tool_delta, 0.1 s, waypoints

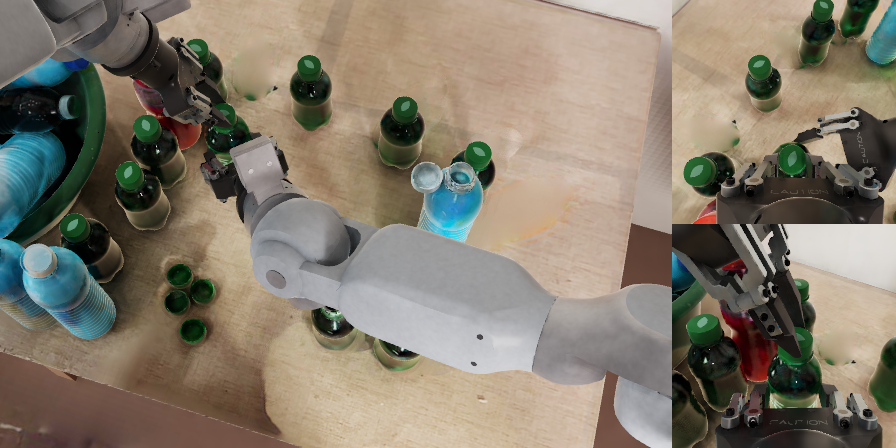R -136 917 503, -34 60 73, 91 1 41, 52. L -137 847 507, 40 91 11, 25 0 -97, 30. Camera 977, 0 92 39, 100 0 0

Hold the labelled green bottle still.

R500499500499499500459 L500502500511500474470
